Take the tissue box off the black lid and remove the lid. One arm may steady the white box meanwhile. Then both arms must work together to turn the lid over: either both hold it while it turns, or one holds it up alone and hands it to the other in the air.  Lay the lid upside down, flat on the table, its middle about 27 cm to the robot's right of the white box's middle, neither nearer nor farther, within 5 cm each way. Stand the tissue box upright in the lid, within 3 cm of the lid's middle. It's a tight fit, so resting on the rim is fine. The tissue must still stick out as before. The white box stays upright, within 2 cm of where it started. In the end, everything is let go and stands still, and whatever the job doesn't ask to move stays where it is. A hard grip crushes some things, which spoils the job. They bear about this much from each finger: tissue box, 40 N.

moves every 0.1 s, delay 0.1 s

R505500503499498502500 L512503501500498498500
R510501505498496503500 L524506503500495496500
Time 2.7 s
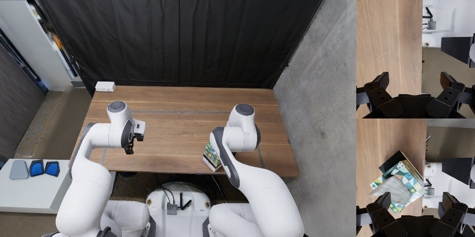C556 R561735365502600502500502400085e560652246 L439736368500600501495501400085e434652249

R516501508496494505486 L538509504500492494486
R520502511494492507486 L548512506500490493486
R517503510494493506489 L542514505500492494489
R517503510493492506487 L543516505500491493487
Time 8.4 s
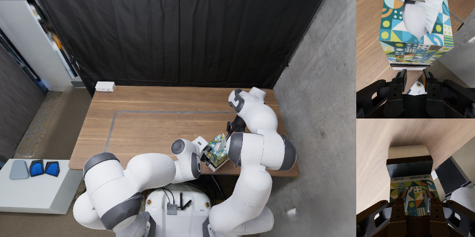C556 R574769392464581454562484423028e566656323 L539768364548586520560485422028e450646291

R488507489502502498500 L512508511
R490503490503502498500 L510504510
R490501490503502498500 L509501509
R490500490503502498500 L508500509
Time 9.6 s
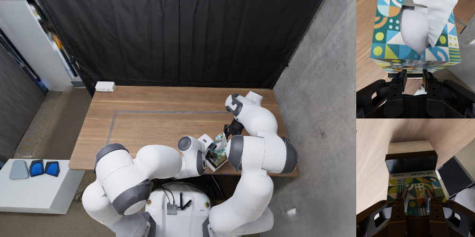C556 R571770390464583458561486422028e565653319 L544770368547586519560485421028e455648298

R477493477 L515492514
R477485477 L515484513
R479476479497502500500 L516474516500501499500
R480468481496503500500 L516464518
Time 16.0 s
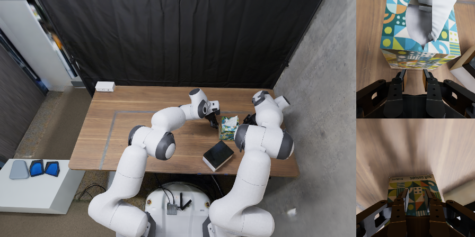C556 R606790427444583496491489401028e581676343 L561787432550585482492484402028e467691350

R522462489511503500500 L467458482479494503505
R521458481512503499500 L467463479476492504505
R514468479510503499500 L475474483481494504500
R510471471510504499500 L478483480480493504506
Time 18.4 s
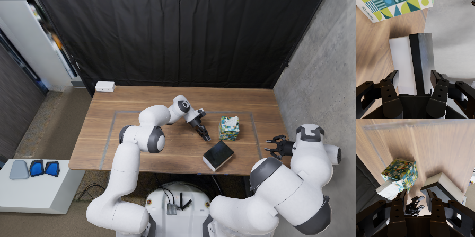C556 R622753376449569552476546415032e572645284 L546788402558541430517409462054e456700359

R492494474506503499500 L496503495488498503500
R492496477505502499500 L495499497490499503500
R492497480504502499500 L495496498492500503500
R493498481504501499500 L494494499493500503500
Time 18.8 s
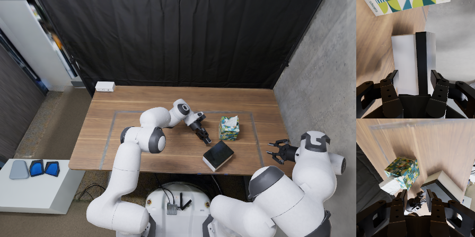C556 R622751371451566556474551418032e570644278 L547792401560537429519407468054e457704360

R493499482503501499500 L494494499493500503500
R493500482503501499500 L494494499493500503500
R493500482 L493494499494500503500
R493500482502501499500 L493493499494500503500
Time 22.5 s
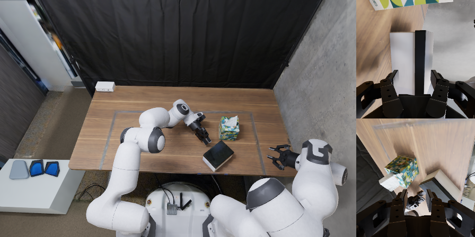C556 R621750364453565560474555421032e566645270 L547791399559533427521406474054e456705360

L512496483
L509496485
L507496487
L507497488
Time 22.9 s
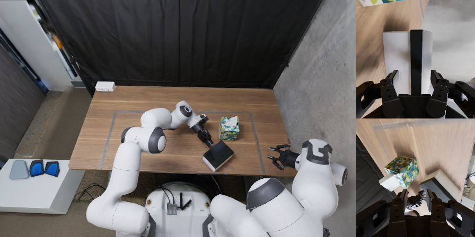C556 R621750364453565560474555421032e566645270 L550790395558534426521406474054e457703359

L508497488
L508497489
L508497490
L508496491
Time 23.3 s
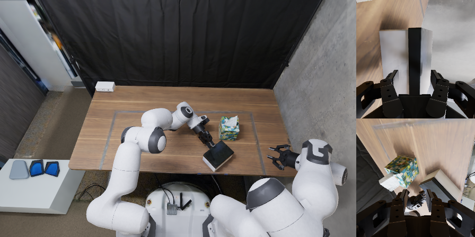C556 R621750364453565560474555420032e566645270 L551791393558534426522406473054e457702359

L506496493
L505496494
L504496495
L504496496
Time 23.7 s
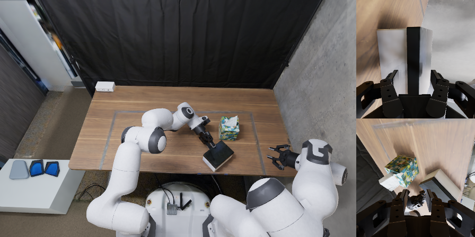C556 R620750364453565560474555420032e566645270 L552791392557535426522406473054e458701359

L504496496
L504496496
L503497497
L501499497
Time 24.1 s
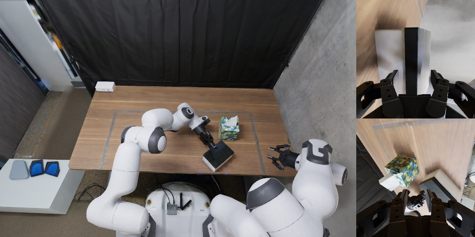C556 R620750364453565560474555420032e566645270 L553790391559533426521406474054e458700358

hold
hold
hold
hold
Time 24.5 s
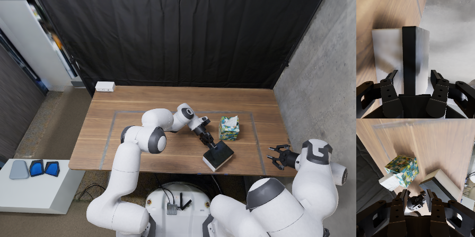C556 R620750364453565560474555420032e566645270 L553790391559533427521406474054e458699358

hold
hold
hold
L501500501500501500460
L501500501500501500460
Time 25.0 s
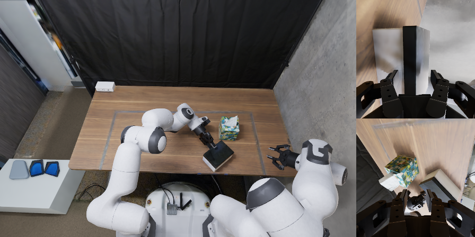C556 R620750364453565560474555420032e566645270 L553790391559534427521406474050e458699358

L500500501500500500460
L500500502500500500460
L500499501500500500469
L501499501500501500477
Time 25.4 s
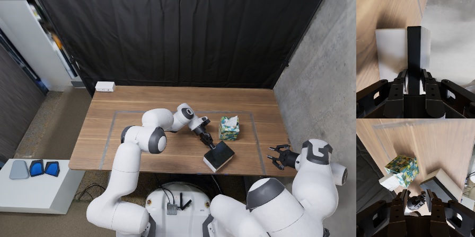C556 R620749364453565560474555421032e566645270 L552790391559534427521406474022e458699358

L501499501500501500478
L501499501500501500478
hold
hold
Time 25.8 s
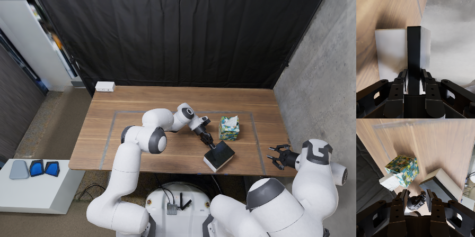C556 R620749364453564560474555421032e566645270 L553790391559534427521406473022e458699358

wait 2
L498499500
L498497499
L498493500
L498490499
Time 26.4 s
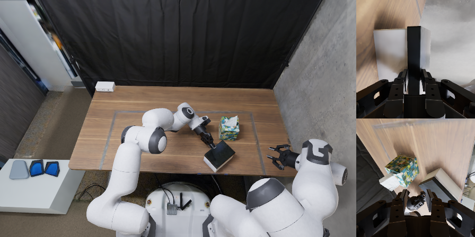C556 R620749364453564560474555421032e566645270 L553789391559534427521406473022e458699358

L498486499
L498482499
L498477499
L498473498
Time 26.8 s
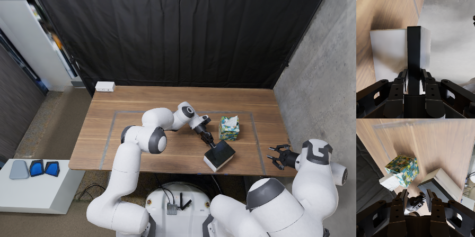C556 R620749364453564560474555421032e566645270 L553786392558534426520406473022e458698357

L498478498
L498484497
L498490496
L498495495498498501490
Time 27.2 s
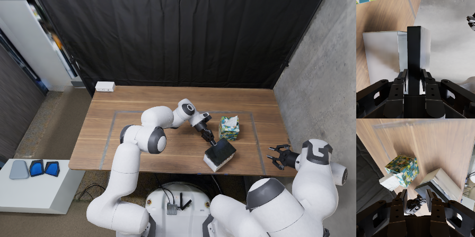C556 R620749364453564560474555421032e566645270 L553781392558535426520406472022e458695356

L498496494498498501490
L498496495
L499495497
L500496499
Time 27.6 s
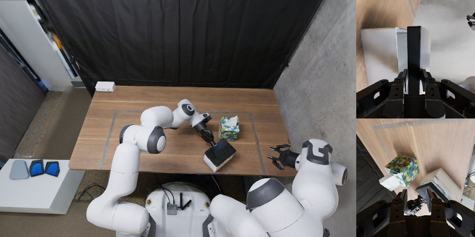C556 R620749364453564560474555421032e566645270 L552781391558534426521406473022e457694356

L501498501
L502500502
L502501502
L502502501
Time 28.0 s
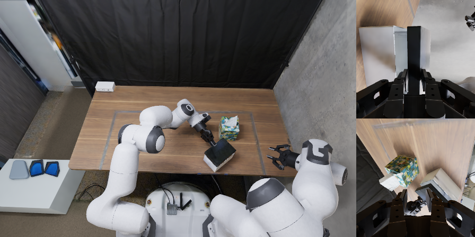C556 R620749364453564560474555421032e566645270 L552780391559534427521406473022e457693356

L501502501
hold
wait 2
L507487502500494499490
L513473503499487499490
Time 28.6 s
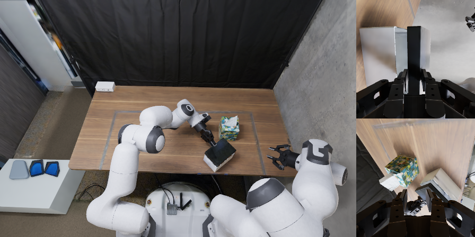C556 R620749364453564560474555421032e566645270 L553780391560534428521406474022e456692355

L512470502499487499490
L512464499498485502490
L513460498497483503490
L512465497497484503490
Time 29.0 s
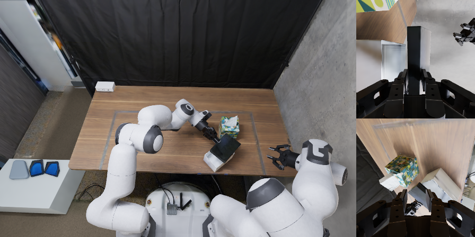C556 R620749364453564560474555421032e566645270 L559770394572531438523405480022e455685352

L516465496496483504490
L520465497495481504490
L518471498495484503490
L522472498495483503490
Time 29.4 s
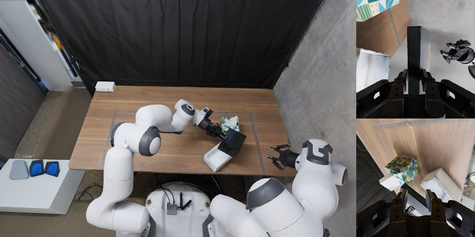C556 R620749364453564560474555421032e566645270 L566760394582530451528405489022e454676346

L526473500494480503490
L522479500495484502490
L526481499495483502490
L531482501494480502490
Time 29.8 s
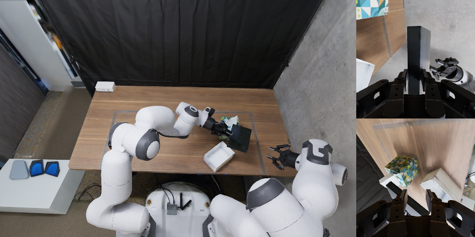C556 R620749364453564560474555421032e566645270 L574753395589529465531405501022e455670340

L535484503493477501490
L537486502493476501490
L526490500474478504490
L514493499455479506490
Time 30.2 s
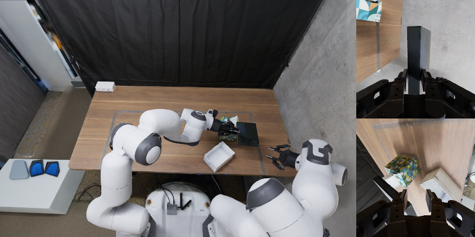C556 R620749364453564560474555421032e566645270 L585750396595528486530407520022e458667336

L504494501441480506490
L499494504435479506490
L499494503432479506490
L500494502431479506490
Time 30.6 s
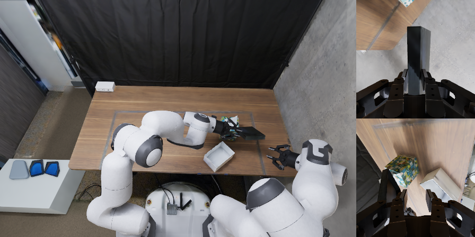C556 R620749364453564560474555421032e566645269 L585751396595529489527442577022e459666335

R489505504 L501493501430479505490
R478509507 L501493501430480505490
R467514511500500499500 L501493500429479505490
R461517515500501497500 L501493500429479505490
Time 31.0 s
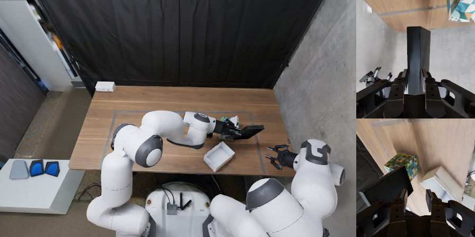C556 R616751365451563560472554421032e565645269 L585751396595529489508511599022e459666335

R458518516500501495500 L501493500429480505490
R457518516500501495500 L501493500430480505490
R462516514500501495500 L501493501451486503490
R468514512500501495500 L501493500472492501490
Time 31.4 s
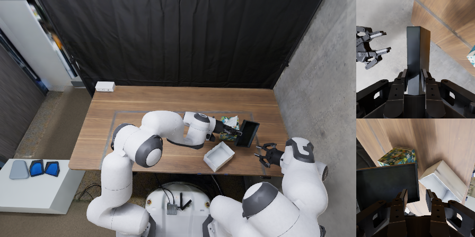C556 R603756371452564560472554421032e563645267 L585751396595529489486572568022e459666335

R477515513500501495500 L501493500488497500490
R484515513500501496500 L501493500495499500490
R489516513500500496500 L502493500
R493516512500499496500 L502492500
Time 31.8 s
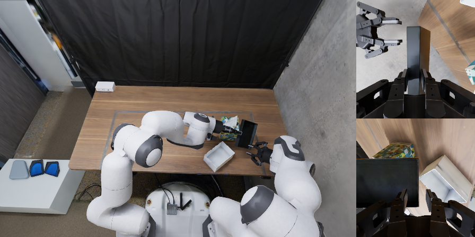C556 R596759374454564561471554421032e563645267 L585751396595529489483578560022e459666335

R496517511500499496500 L502493500
R498516510499499496500 L501495500
R498516510499499496500 L501497500
R500513508499498496500
